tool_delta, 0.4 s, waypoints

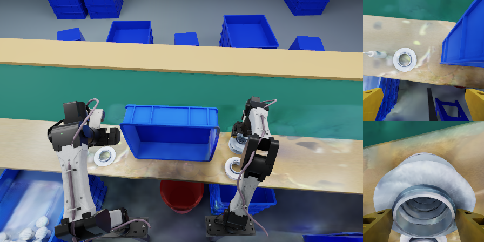R 306 886 506, 0 100 2, 97 0 -25, 68. L -312 671 388, -2 88 48, 100 0 4, 94. Camera 974, 0 82 57, 100 1 0

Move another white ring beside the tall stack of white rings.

R499500515500495501498 L500500500
